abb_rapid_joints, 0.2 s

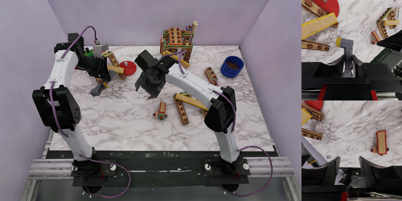R joints 47 123 120 -64 5 75, 327 75 146, 31 22 -92, -43 -83 -34, 66. L joints 5 109 101 -66 37 26, 397 257 168, 28 -59 -76, -49 -77 41, 26. Camera -107 49 848, 48 -1 -88, -1 -100 0
T_ROB_R: MoveAbsJ [47.2,123.0,119.5,-63.5,5.1,75.4], vmax, fine, tool0;
T_ROB_R: g_MoveTo 65.6;
T_ROB_L: MoveAbsJ [5.1,109.4,101.3,-65.8,37.2,25.7], vmax, fine, tool0;
T_ROB_L: g_MoveTo 26.1;

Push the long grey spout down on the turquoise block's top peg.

T_ROB_R: MoveAbsJ [49.4,118.5,116.5,-57.6,8.5,81.0], vmax, fine, tool0;
T_ROB_R: g_MoveTo 66.2;
T_ROB_L: MoveAbsJ [0.6,116.4,109.0,-69.0,44.4,17.2], vmax, fine, tool0;
T_ROB_L: g_MoveTo 0.0;
